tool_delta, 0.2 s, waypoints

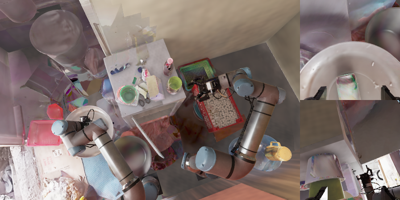R 223 975 315, -88 44 -15, 6 -22 -97, 87. L -385 1185 131, 18 98 10, 13 7 -99, 88. Camera 1705, 0 96 26, 100 0 0

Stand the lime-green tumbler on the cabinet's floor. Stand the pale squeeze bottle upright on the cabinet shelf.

R493485496502500493501 L482499515500502494500
